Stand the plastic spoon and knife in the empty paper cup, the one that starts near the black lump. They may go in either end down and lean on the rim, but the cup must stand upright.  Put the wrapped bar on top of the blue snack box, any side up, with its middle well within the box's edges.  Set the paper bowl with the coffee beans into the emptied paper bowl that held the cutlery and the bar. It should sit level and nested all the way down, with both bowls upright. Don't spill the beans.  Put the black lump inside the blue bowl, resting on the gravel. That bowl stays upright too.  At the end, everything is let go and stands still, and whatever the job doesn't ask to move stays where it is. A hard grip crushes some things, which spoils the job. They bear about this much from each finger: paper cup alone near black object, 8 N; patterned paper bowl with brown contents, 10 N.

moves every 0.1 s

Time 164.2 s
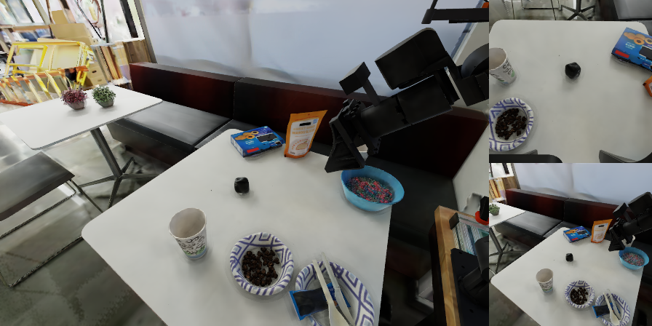C537 R543565339439568540556501583075

R493496501500499501460
R485491502501498501460
R488497497493505496467
R494510490484512488488
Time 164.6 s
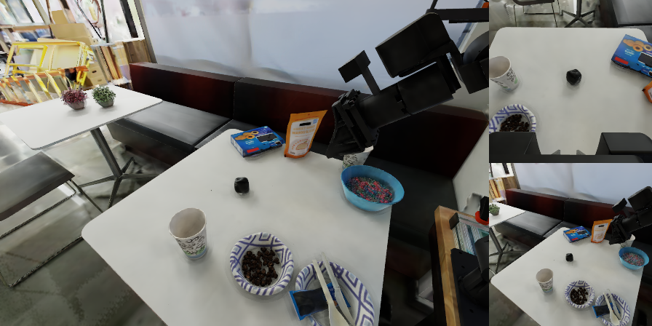C537 R541560339437566541556502583019

R496521482475520482506
R493521482472525481500
R490523480470530481500
R490527478469532480500
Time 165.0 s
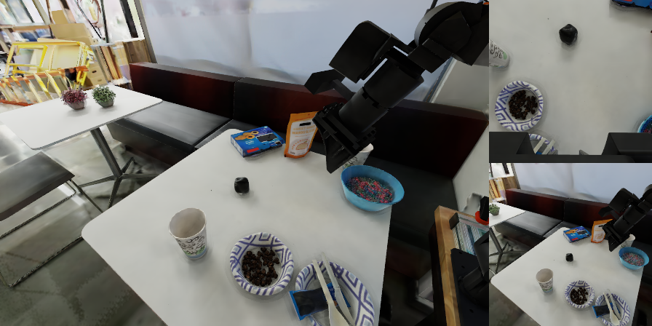C537 R541566331467591525575509565025

R492536476468534479500
R493542474467535479500
R494548471468533480500
R495549468469530481500
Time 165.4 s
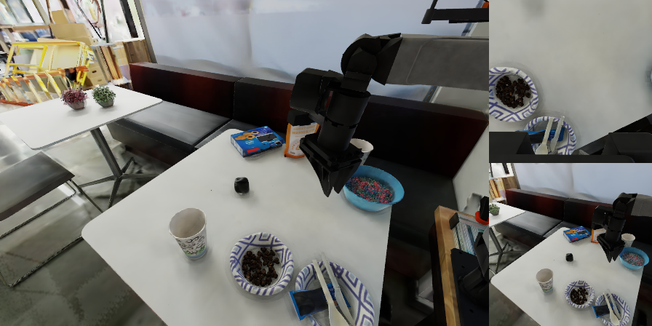C537 R541578324495600501594505535025

R495543471474525486500
R498540474478520488500
R501534479483514490500
R500530485488509493500
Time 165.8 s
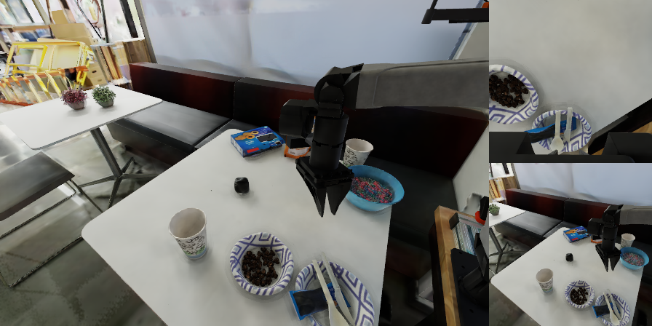C537 R538586319501599485599502517025

R502523489492506494500
R505518492493504494500
R506515493494502494500
R506515493495501494500
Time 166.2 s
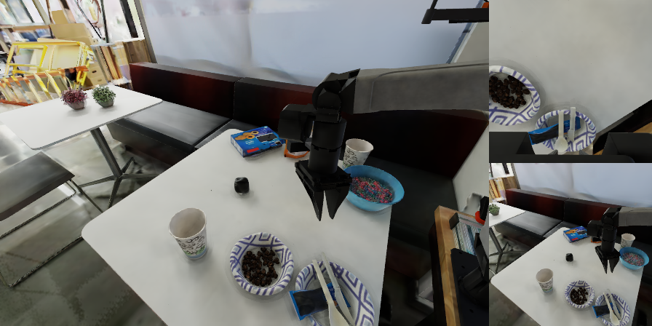C537 R538588318500598483599502514025

R506515494495501494500
R506515494495501494500
R505513495496501495500
R504508497497500497500
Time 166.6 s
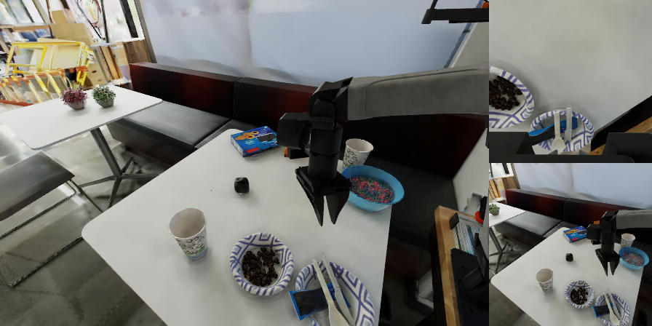C537 R539591316505598479599498513025

R502503499
hold
hold
hold
R504504497499500498500
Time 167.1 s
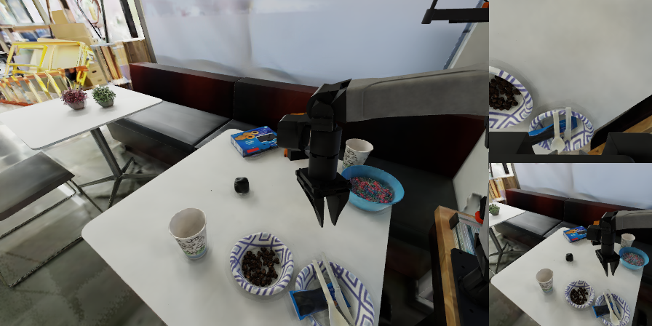C537 R539591316505597478599498513025

R508507493498499496500
R505521492499499498500
R499532494500498501500
R498539494
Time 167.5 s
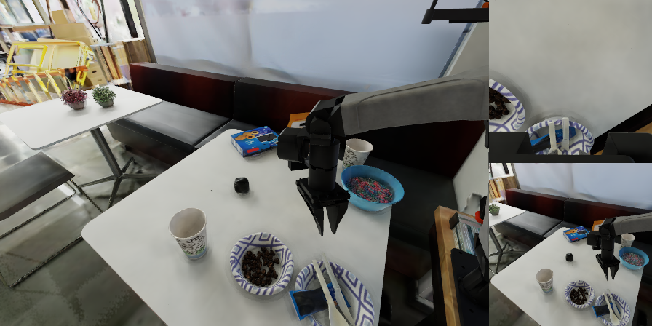C537 R540600315506597478599497513025

R499540491
R500537490
R501532490500498499500
R500523492
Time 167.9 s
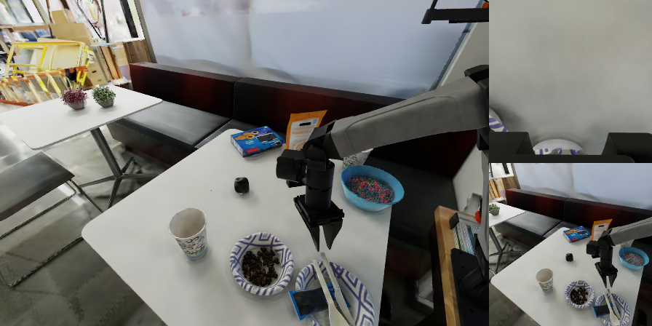C537 R541612314505597478599498513025

R499516493
R499510494501500500500
R498506494
R498502495
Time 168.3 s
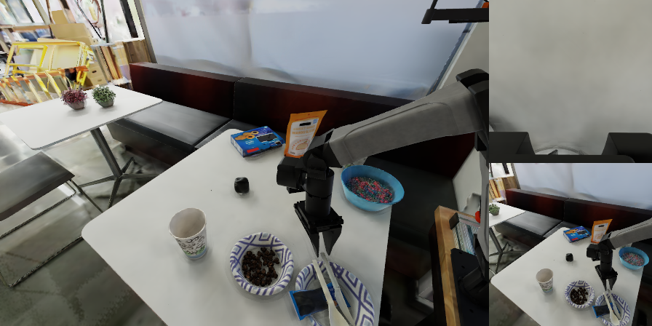C537 R541617313505597478599498513025

R498500496
R498500496
R498500497
R498499497
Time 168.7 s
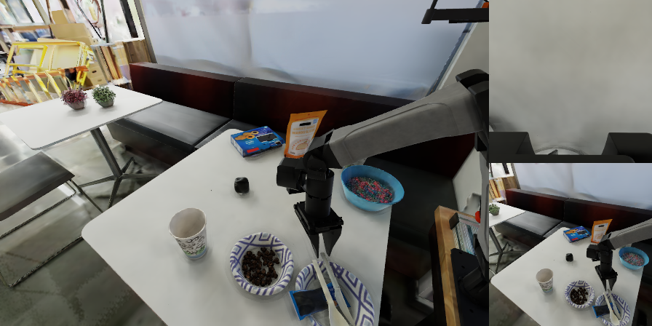C537 R541617312505597478599498513025

R498499498
hold
hold
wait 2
R499499501500500501493
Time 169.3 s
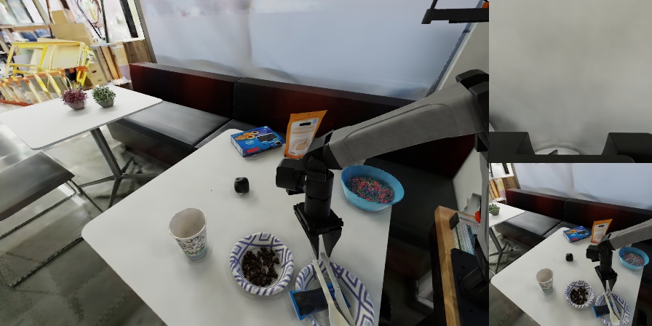C537 R540617312505597478599497513023

R499499501500500501493
R499499501500500500488
R500499500500500500490
R500499501500500500492
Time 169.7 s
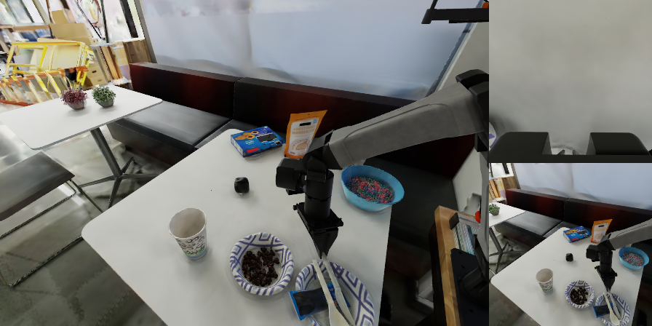C537 R540617312505597478599498513008

R500499500500500500494
R500499500500500500495
R500499501500500500495
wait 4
R492491504502500504492
R486483508504500508492
R488473506504500507492
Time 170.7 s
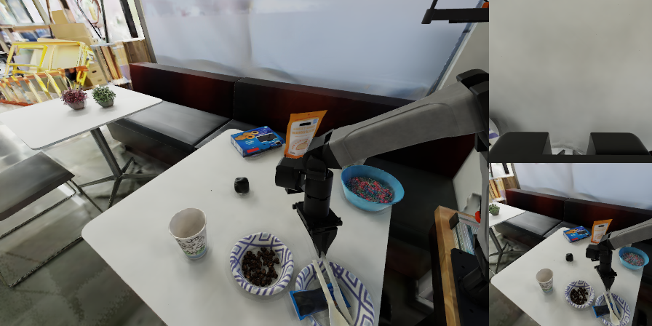C537 R540616312505598478599498513008

R492463504503500505492
R490450503505497507492
R484443504508495511492
R476437504514489516492
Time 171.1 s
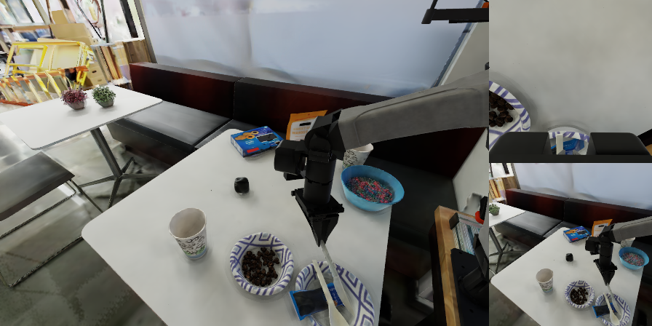C537 R536603313500598482599503515008

R473435503517485518492
R468434504522479521492
R466435506525476522492
R465438507529474523492
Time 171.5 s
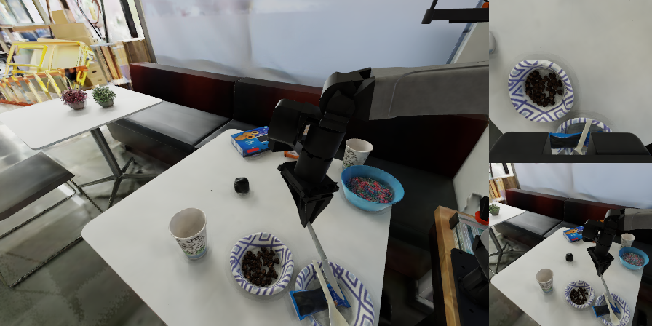C537 R526586313483599497593517534008

R465439509530473524492
R465442510531473524492
R466444511532473524492
R467452510532472522492
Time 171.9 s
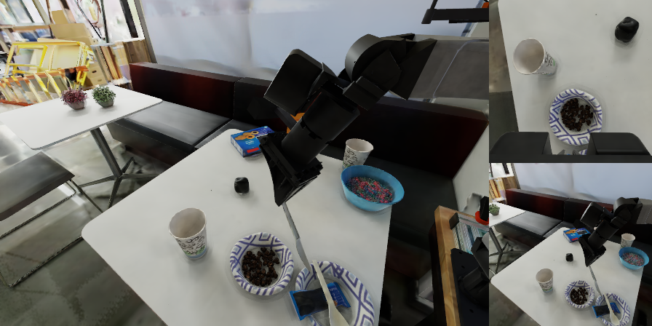C537 R511571314455588515573526563008

R469458509532472521492
R469464509532472519492
R471472507531473516492
R476483506528476512492
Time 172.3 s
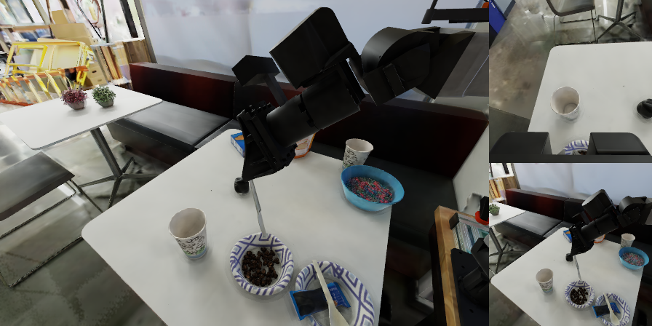C537 R494556318424561524542518589008

R479491503524478509492
R487493501519482506492
R491491498514485505492
R498496496509489502492
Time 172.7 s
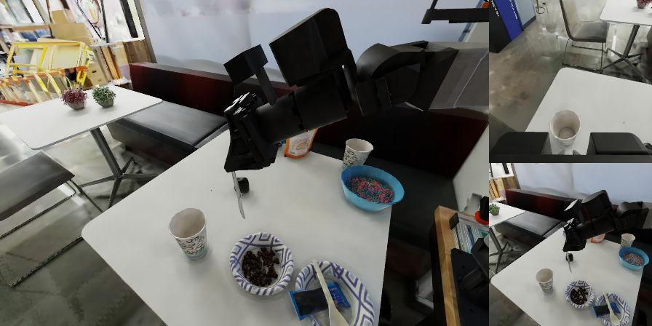C537 R487553320415548522527504596008

R502500496505493500492
R504503496503496498492
R504501497502497499492
R504501497501497499492
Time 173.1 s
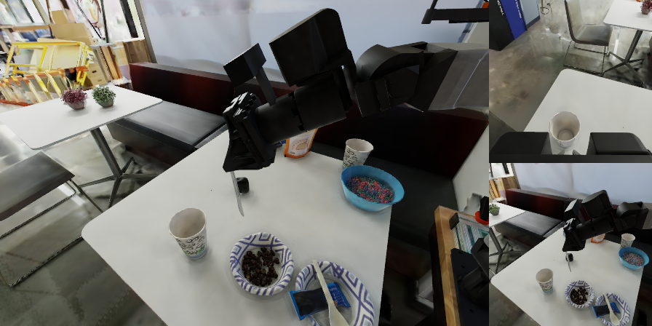C537 R487553320415548520524501597008

R504501497
R504501497
R504500498
R503498499
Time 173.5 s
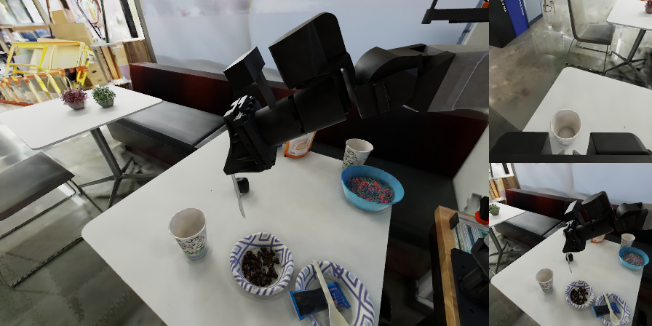C537 R487554319415549519521500598008

R503497499
R502497500
hold
hold
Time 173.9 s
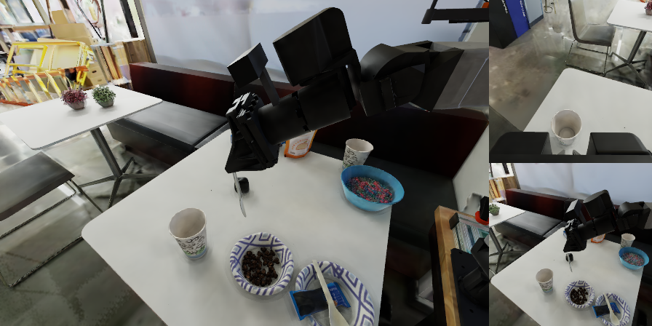C537 R488553319414548518521500598008

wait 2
R492504502
R483507503
R465507506501500502492
R446507509501500504492
R432509511501500506492
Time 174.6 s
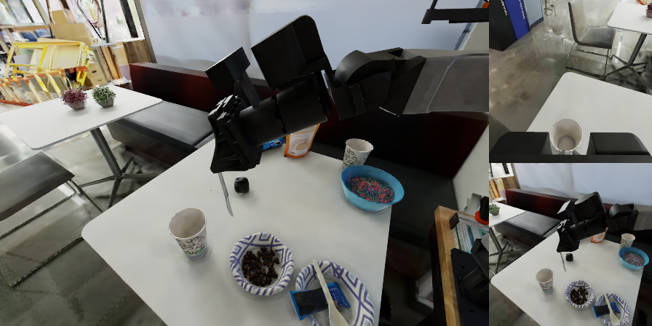C537 R481554320414547518521500598008

R426510511501499506492
R433517509501499504492
R442525506
R458542503500499497492
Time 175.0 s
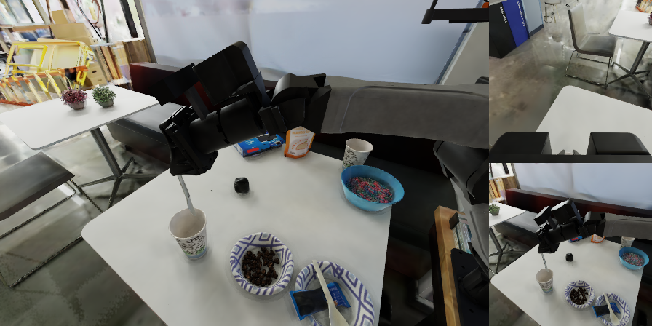C537 R459560325412543519521500598008

R468553501499499494492
R477559500498499492492
R481558499498499492492
R485549499499499493492
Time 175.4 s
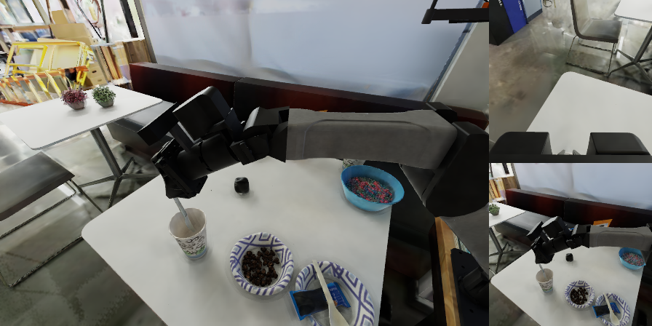C537 R454577326416552517521500598008

R487540500499500495492
R489530500500500497492
R489524500500500498492
R490520500
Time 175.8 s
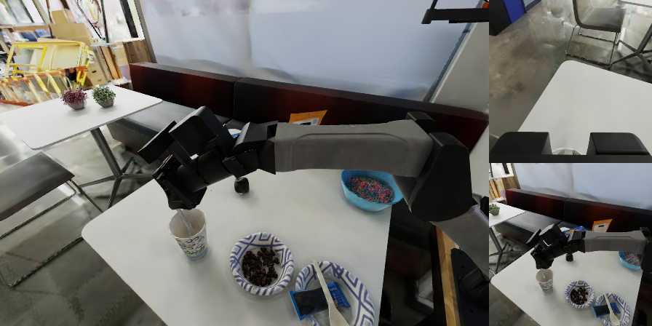C537 R453585326419556517521500598008

R490519500500500499492
R491517500
R491515500
R491513500
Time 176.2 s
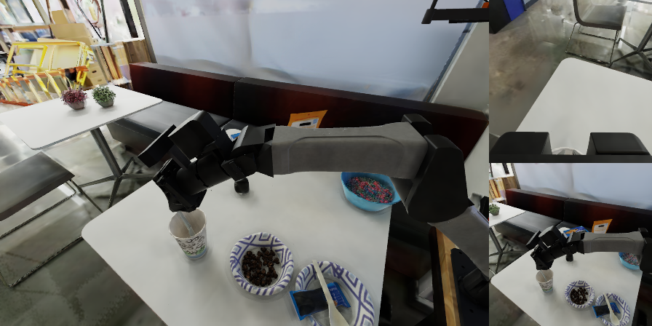C537 R453586326419557517521500598008

R491511500
R491510500
R493510499
R496507499
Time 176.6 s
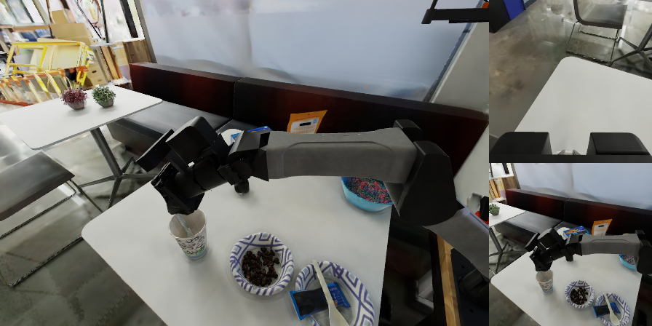C537 R452590326420557517521500598008

R497501499
R498496499
R498496500
hold
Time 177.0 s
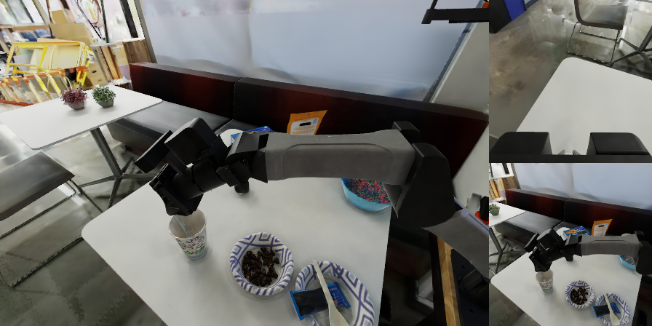C537 R451589325419556516520500598008

hold
hold
hold
R501501500500500500519
R501501500500500500519
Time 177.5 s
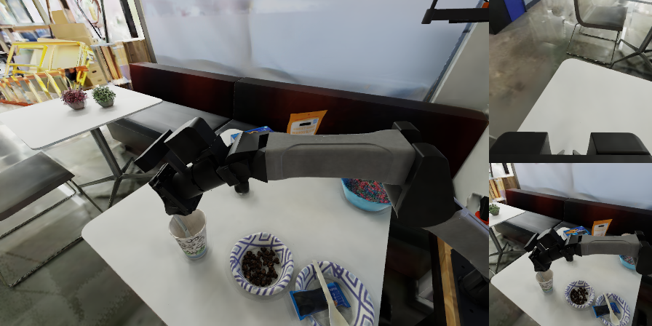C537 R451589325419556516520500598009

R501502500500500499518
R502503500
R502503500
R501502500
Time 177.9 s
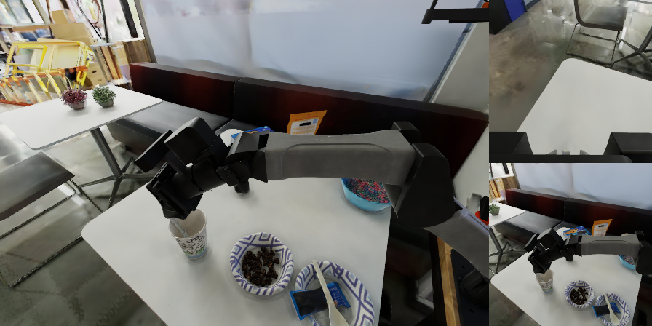C537 R451589325419556516520500598027

hold
hold
hold
hold
hold
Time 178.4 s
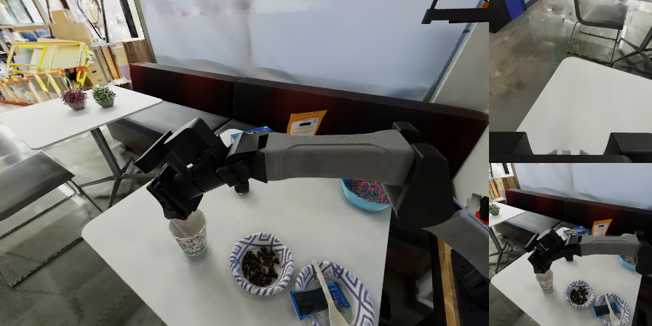C537 R451589325419557516520500598027

hold
hold
hold
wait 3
R505489499
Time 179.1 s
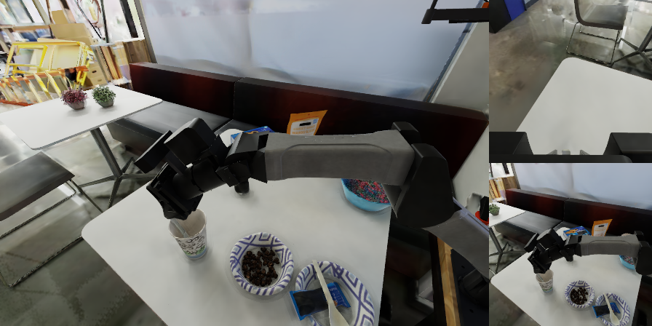C537 R451589325419557516520500598027

R510478498500500502500
R519470496499502501500
R528462493497504500500
R543455489492510497500
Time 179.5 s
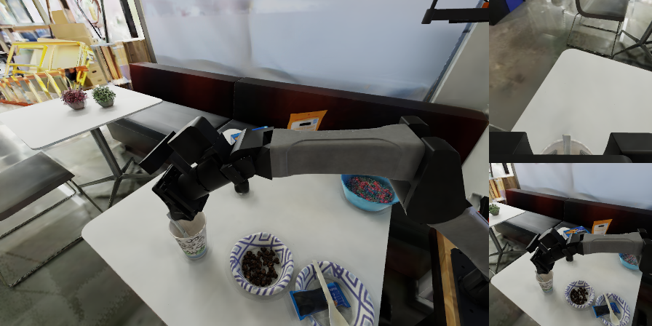C537 R457589324423562516521501598027

R553451486488516495500
R563455482482524491500
R568462481478530488500
R574479483474536484500
